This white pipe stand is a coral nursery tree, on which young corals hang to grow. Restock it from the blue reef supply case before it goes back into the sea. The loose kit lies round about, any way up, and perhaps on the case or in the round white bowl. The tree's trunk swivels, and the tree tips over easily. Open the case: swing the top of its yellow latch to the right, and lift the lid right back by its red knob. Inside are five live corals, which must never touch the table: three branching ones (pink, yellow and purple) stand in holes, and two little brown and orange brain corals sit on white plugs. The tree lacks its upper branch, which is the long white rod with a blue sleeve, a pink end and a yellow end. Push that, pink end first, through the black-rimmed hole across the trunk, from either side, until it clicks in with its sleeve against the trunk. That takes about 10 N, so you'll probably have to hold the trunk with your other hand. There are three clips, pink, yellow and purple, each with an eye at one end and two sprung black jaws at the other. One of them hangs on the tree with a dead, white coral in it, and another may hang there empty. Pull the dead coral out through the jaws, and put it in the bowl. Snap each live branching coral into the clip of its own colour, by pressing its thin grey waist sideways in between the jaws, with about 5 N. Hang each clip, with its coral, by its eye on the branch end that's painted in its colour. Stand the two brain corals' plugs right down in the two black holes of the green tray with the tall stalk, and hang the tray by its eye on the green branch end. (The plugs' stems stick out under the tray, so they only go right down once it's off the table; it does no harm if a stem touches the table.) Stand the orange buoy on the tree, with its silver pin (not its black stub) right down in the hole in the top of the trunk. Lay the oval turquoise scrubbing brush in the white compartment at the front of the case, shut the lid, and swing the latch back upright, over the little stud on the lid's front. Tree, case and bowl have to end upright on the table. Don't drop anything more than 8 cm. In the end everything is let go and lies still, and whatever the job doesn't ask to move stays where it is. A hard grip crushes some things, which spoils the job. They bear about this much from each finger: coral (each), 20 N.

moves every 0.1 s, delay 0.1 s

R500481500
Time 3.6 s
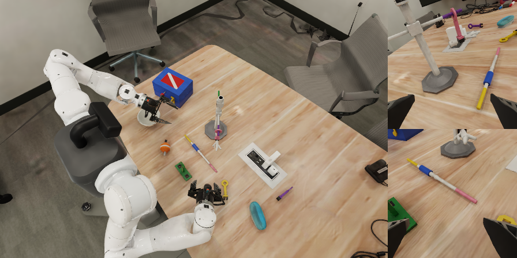C560 R513768332506557582598510486082e434738263 L475756418589535470459530414083e360680431

R500461500
R501460502504497500468e517495478
R501469503507495502468e521494476
R500488499503497502480
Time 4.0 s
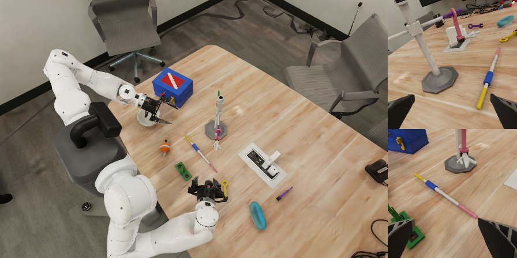C560 R513755333503554584599512489062e437737259 L475756418589535470459530414083e360680431

R501497499
hold
hold
R502498506501500500500e504502501
R509493522505500499500e513506506
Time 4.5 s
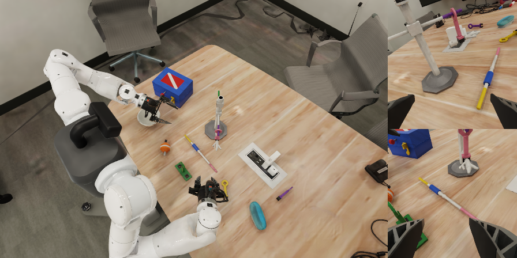C560 R514753333502552585599513490050e442737258 L475756418589535470459530414083e360680431

R517486543509500498500e524510512
R522479561511500497500e535513518
R523472573512500497500e544513523
R520469580511499497500e550510526
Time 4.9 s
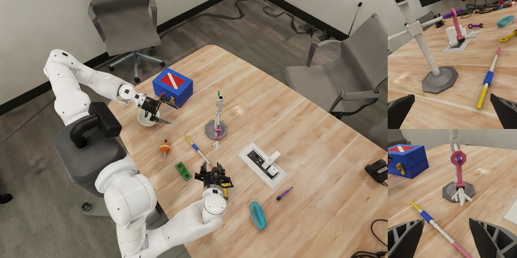C560 R521746352504541591599511491050e451740262 L475756418589535470459530414083e360680431

R516470580509498497500e553505528
R511472576505499497500e553500529
R507478568501500496500e550495527
R504483558499499495500e545491524
